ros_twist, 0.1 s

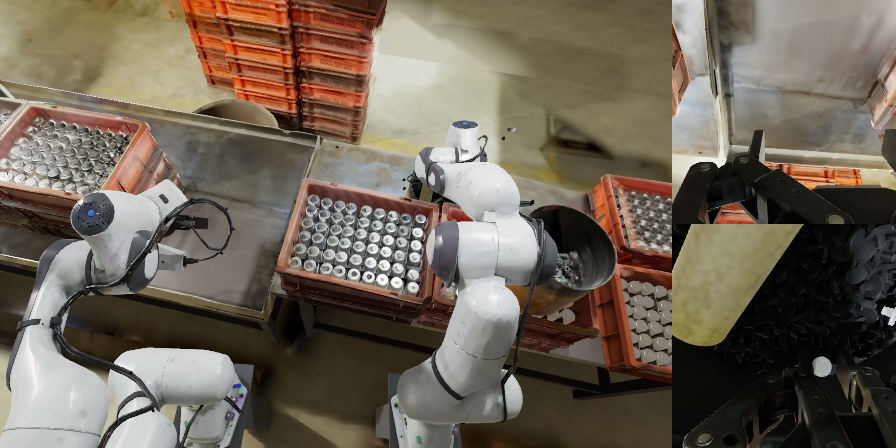R 567 -401 133, -28 -12 -95, 38 -92 1, 24. L 347 352 388, 46 -1 -89, 1 100 -1, 88. Camera -84 -37 1192, 49 1 -87, 6 -100 1

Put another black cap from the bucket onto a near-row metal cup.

right_twist: {linear: {x: 0.000, y: 0.000, z: 0.000}, angular: {x: 0.01, y: 0.05, z: 0.02}}
right_gripper: {position: 0.000}
left_twist: {linear: {x: 0.000, y: 0.000, z: 0.000}, angular: {x: 0.00, y: 0.00, z: 0.00}}
left_gripper: {position: 0.088}
